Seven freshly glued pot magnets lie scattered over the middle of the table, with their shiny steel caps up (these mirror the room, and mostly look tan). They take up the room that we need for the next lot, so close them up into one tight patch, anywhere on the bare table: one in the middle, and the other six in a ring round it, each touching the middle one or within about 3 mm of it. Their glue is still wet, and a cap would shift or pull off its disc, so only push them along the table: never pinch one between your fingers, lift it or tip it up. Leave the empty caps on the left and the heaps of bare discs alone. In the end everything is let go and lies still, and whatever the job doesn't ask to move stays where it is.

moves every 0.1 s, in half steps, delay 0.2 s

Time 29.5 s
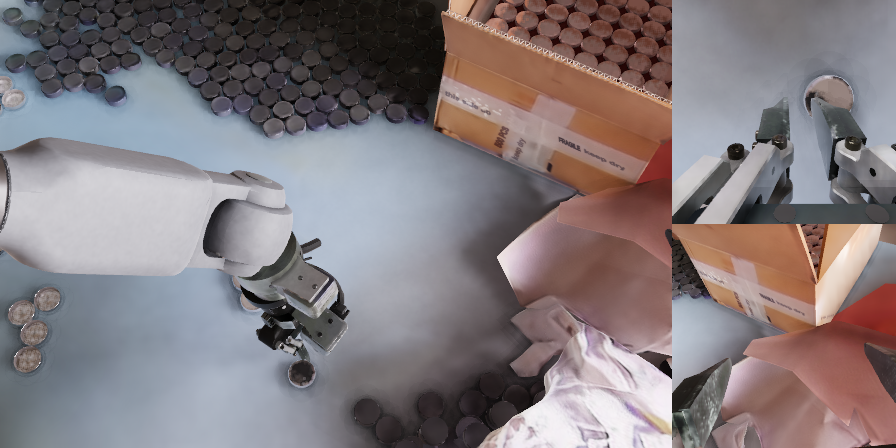C563 R599676339490560580599500513089e636612194 L492736318520597484435501424016e417599308

L495504480500520500500e502506502
L495506480500526500500e503506504
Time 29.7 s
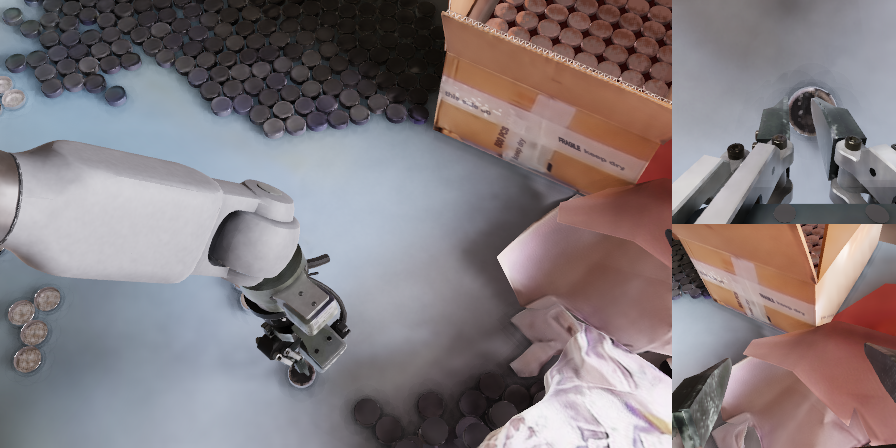C563 R599676339490560580599500513089e636612194 L492736315518597481428500430016e418599308

L501504478498522500500
L500504484500520500500
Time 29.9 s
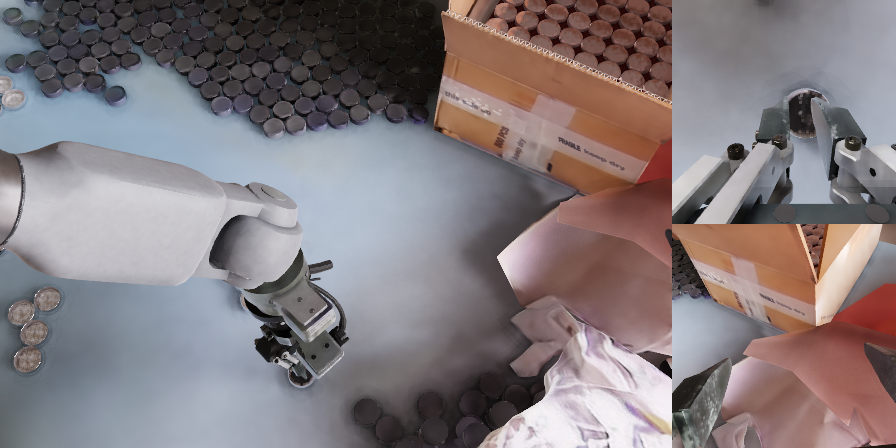C563 R599676339490560580599500513089e636612194 L491737313516597480422500437016e419599308

L498504486500522500500
L498504484500520500500
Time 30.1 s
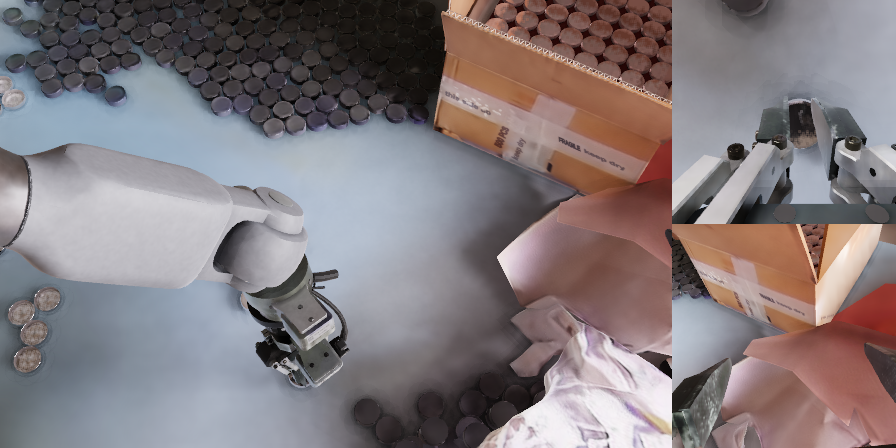C563 R599676339490560580599500513089e636612194 L492737312515597479418500443016e420600309

L499504490500514502500
L497504490500516502500
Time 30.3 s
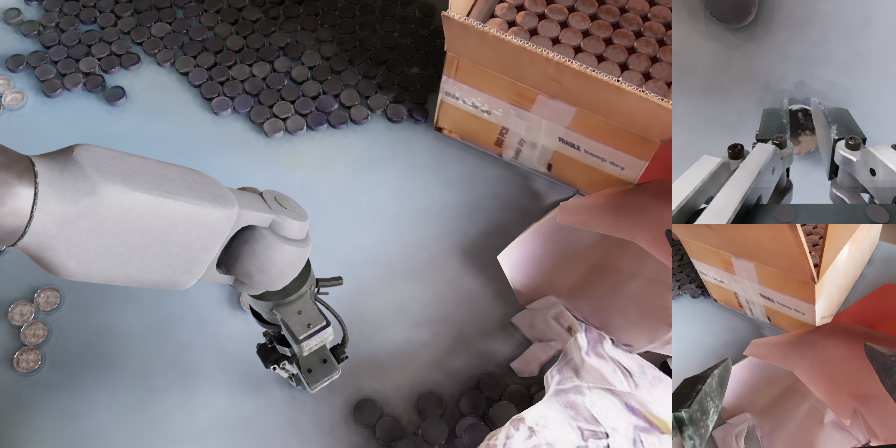C563 R599676339490560580599500513089e636612194 L492737311513597478414500449016e421599309

L497504490500522500500e506506503
L496504488500524500500e504508503
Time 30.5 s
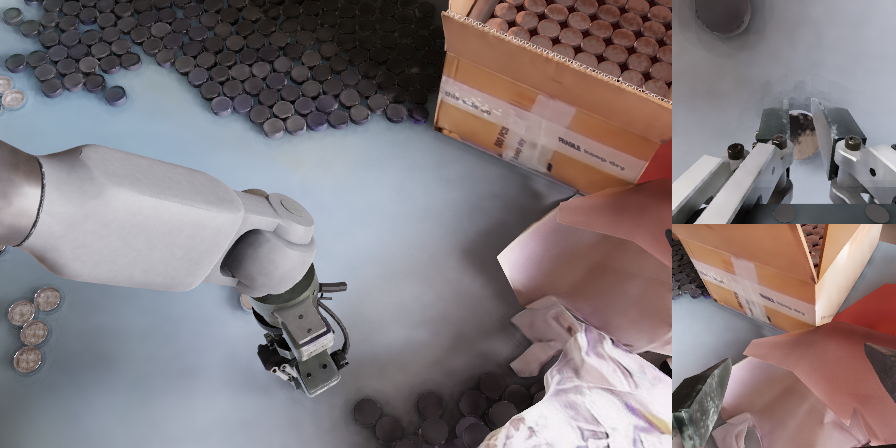C563 R599676339490560580599500513089e636612194 L492738309512597477411500454016e422599309

L499502492500512500500
hold
